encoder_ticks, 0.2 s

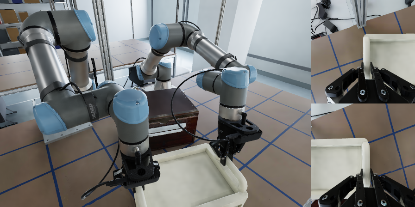R joints 89 -61 80 -111 -91 18, 688 -258 155, 0 0 -100, -33 -95 0, 23. L joints -103 -135 -57 -66 89 5, 786 50 158, 19 -6 -98, -32 -95 0, 23. Camera 981 -400 658, -69 49 -53, 58 82 0
3057,1352,2960,788,1018,2255,23,872,512,1397,1301,3062,2104,23

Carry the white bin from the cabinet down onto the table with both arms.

3057,1354,2970,776,1019,2254,0,872,510,1386,1313,3061,2104,1
